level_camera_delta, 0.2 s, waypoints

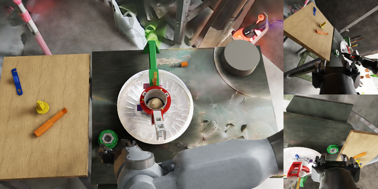R -80 903 288, -29 80 53, -95 -18 -25, 53. L -225 865 150, 44 46 77, 62 -78 12, 58. Camera 959, 0 90 44, 100 0 0

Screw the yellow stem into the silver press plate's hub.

R511496494498506518501 L490491507501509517496
